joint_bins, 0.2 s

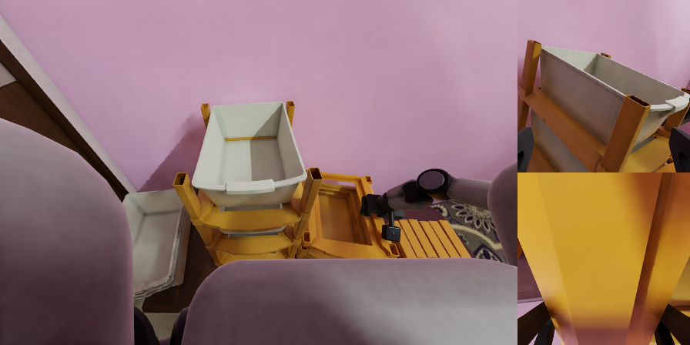R joints -20 79 -43 -110 -80 -36 -32, 410 -341 140, 24 -4 -97, 16 99 0, 63. L joints -71 124 -118 -114 101 -46 -82, 239 333 475, 73 -67 14, -67 -68 29, 89. Torso joints 418. Base. Camera 64 59 721, 69 1 -72, 0 -100 -1

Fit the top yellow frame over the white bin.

112 149 128 114 146 122 127 146 128 128 128 128 128 128 128 254 128 128 128 128
